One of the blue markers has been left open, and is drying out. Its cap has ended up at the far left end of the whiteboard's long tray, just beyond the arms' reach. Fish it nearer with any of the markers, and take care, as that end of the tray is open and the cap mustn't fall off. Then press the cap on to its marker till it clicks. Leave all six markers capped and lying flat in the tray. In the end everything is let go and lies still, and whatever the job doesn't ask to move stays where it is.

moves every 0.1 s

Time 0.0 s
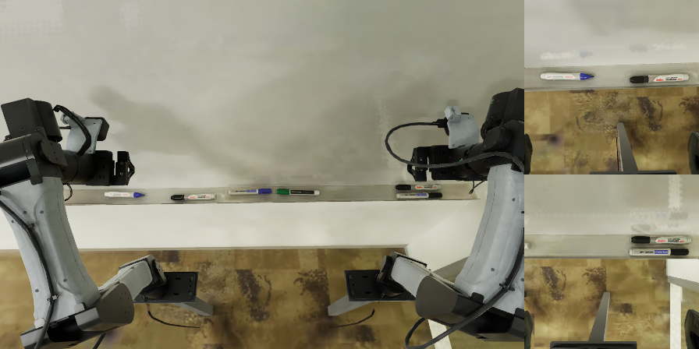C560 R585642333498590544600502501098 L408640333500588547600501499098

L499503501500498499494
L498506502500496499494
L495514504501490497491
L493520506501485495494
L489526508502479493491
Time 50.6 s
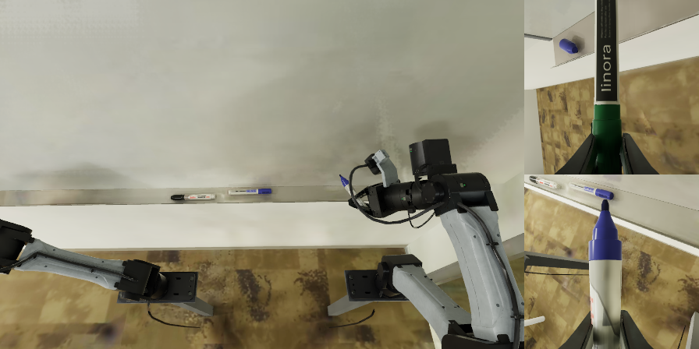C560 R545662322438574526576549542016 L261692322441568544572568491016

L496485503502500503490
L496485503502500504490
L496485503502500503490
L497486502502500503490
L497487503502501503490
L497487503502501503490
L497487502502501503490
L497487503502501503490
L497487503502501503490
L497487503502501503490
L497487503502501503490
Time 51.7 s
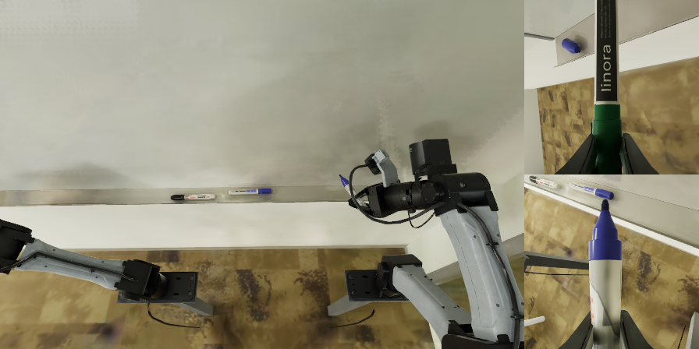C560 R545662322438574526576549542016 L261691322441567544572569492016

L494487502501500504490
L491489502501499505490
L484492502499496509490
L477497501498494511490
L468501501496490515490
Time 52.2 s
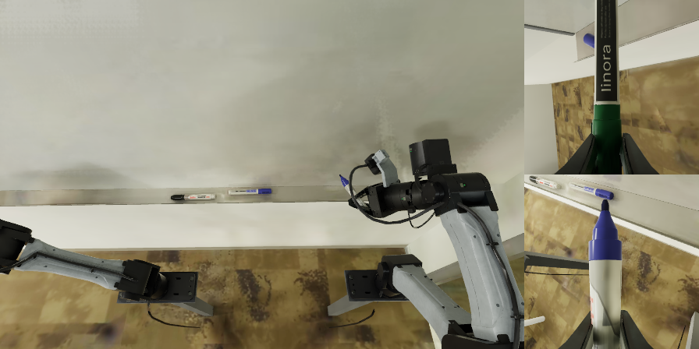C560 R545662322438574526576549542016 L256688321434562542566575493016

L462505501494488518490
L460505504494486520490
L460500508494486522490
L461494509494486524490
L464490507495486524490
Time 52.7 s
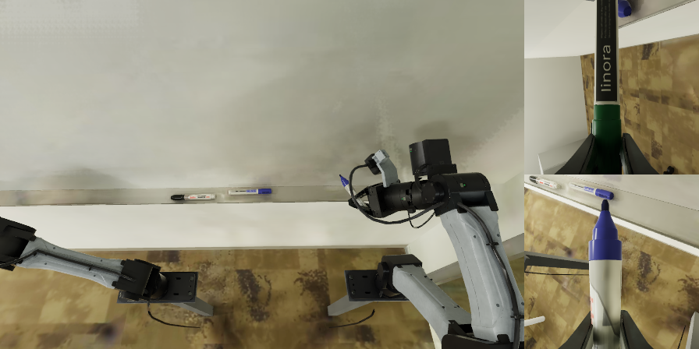C560 R545662322438574526576549542016 L243693322417550526550586494016

L472488503496488520490
L477488501497489518490
L480488501497490517490
L482489502497491517490
L485492504496493515490
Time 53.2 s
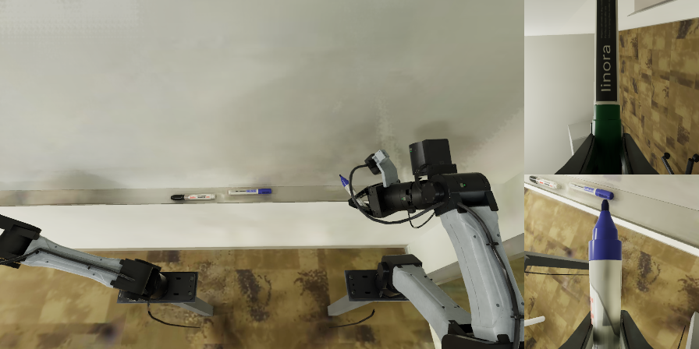C560 R545662322438574526576549542016 L236692321408535514535593496016

L488494505496493514490
L489493505496493514490
L489492504496493514490
L491492504497494512490
L493492503497495511490
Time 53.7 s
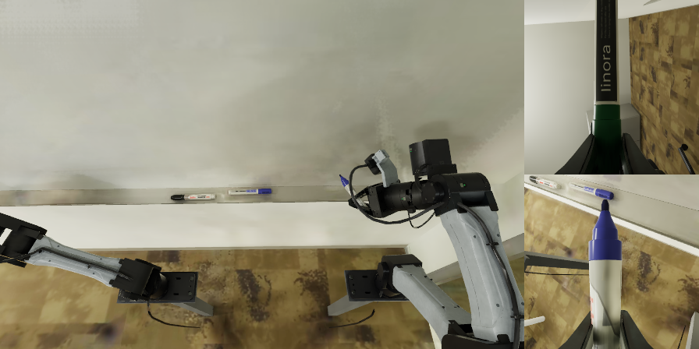C560 R545662322438574526576549542016 L232693322403525507525597494016

L496493503498496508490
L498492503498497506490
L499492504499498505490
L500493505499499504490
L500493506499499504490
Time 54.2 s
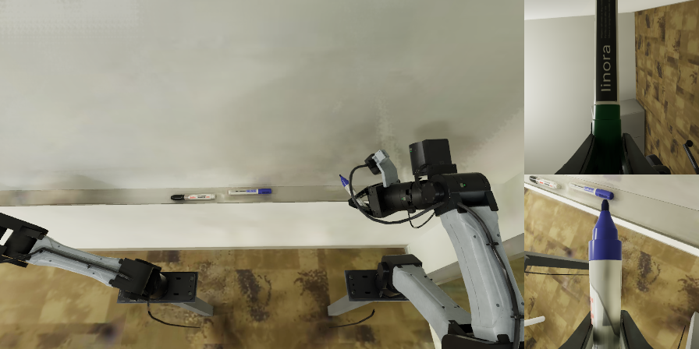C560 R545662322438574526576549542016 L231693321403522505522597494016

L500494505499499504490
L500494505499499504490
L500494506499499504490
L500494506499499504490
L500495506499499503490
L500495506499500504490
L500495506499500503490
L500497505499500503490
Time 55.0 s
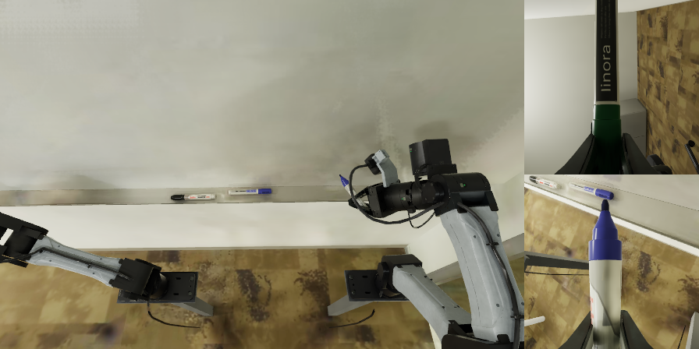C560 R545662322438574526576549542016 L231692321402521505521598494016

L500498506499500503490
L500498505499499503490
L500498505499499503490
L500497505499499503490
L500497505499500503490
L500498505499500503490
L500497505499499503490
L500498505499499503490
L500498505499500503490
L500498505499500503490
L500498505499500503490
L500498505499499503490
L501498505499499503490
L501498505
L501498505
L501499504
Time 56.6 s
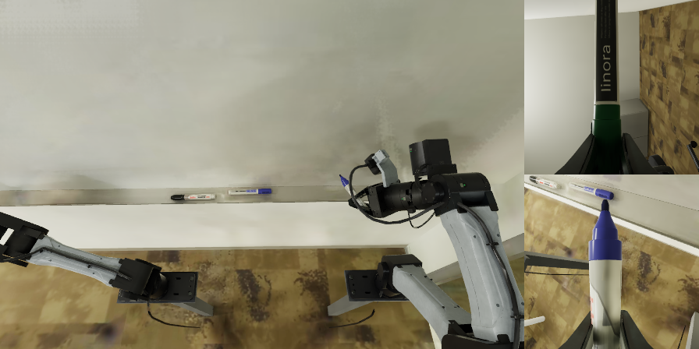C560 R545662322438574526576549542016 L231691322402520505520598494016

L500500503
L500500503
L500500503
L500499503
L500499503
L501499503
L501498502
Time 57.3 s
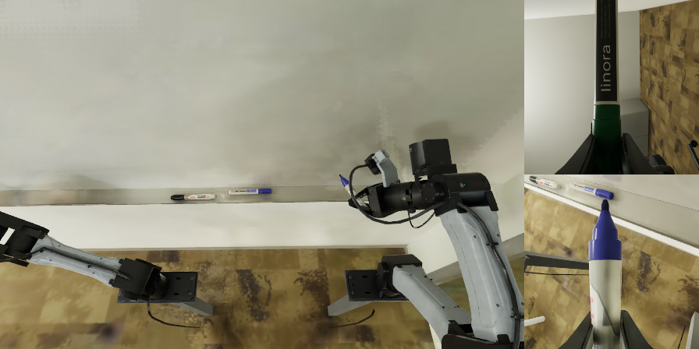C560 R545662322438574526576549542016 L231691322402520504520598493016

L500499502
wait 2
L501502502
L501504502
L501510502
L501517502
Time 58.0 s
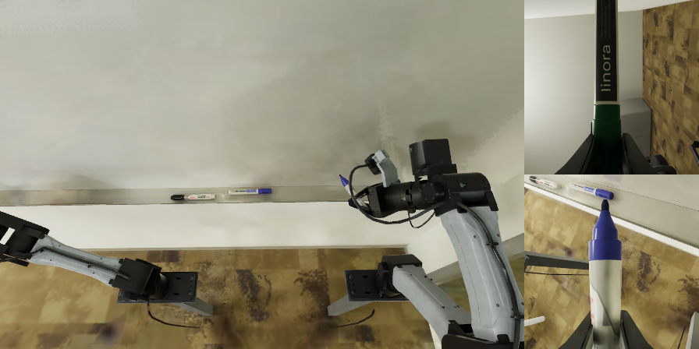C560 R545662322438574526576549542016 L231691322402518504518598493016

L501524502
L501529502
L502529502
L502525503
L501519502
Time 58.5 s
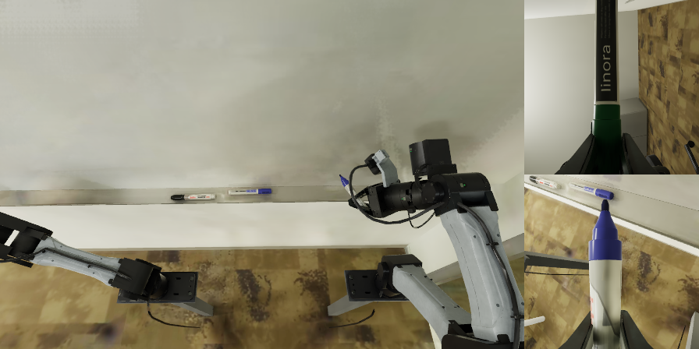C560 R545662322438574526576549542016 L231701323402520504519598493016

L501516502
L501512502
L501506502
L500500502
L500501502
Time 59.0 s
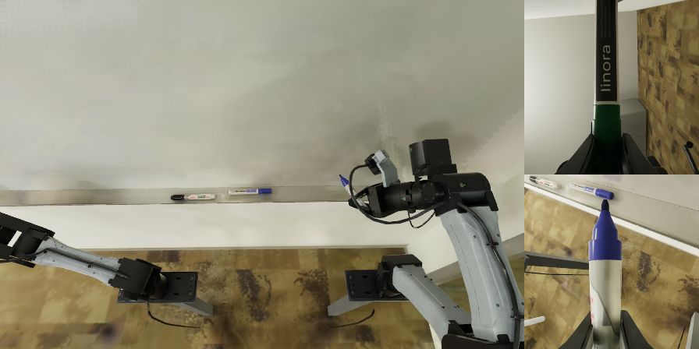C560 R545662322438574526576549542016 L231705323402519504519598493016

L500502505500503499490
L501502509500505498490
L505503514500511496490
L509505517500516494490
L515506513500520493490
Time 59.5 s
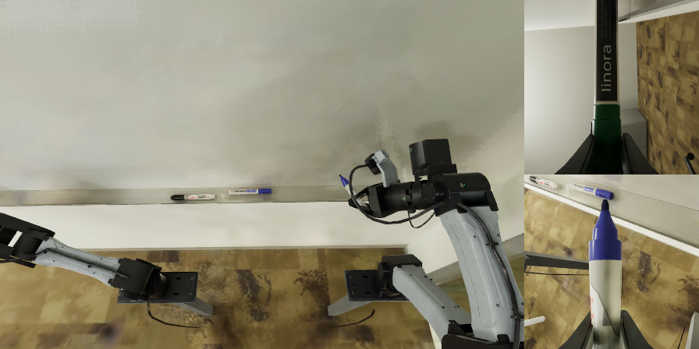C560 R545662322438574526576549542016 L232706326403520512519598493016

L521502508499523493490
L526500503498526492490
L527499497498527493490
L528499496498528494490
L529499498498529495490
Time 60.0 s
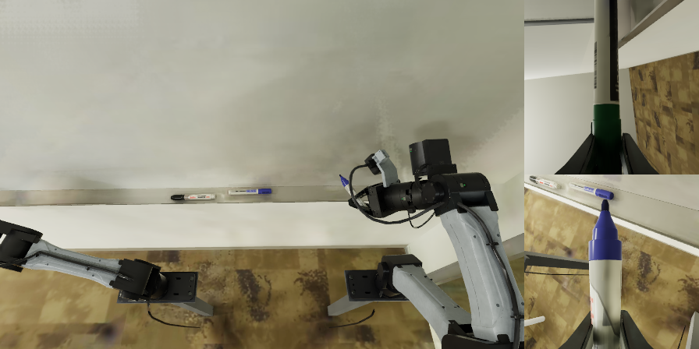C560 R545662322438574526576549542016 L239706327411525539522597488016

L538500501498524496490
L547501503498518496490
L554501504498512496490
L554500502498507497490
L538500501498505498490
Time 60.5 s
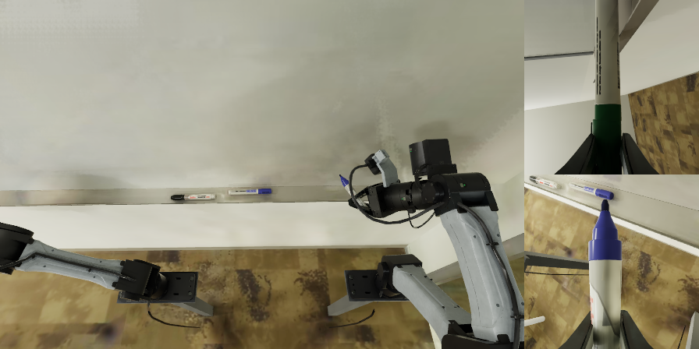C560 R545662322438574526576549542016 L255706326419527552522596485016

L537500500499503498490
L541500501499503498490
L536501501499502497490
L538501502499502497490
L541500501499502498490
